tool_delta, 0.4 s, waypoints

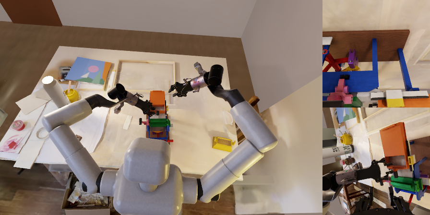R 85 801 654, -67 71 20, 69 70 -20, 29. L -25 967 647, 71 70 2, -3 1 100, 26. Camera 1152, 2 82 57, 100 -3 0

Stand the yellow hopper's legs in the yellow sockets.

R500500500500500500501 L499500451500500500499
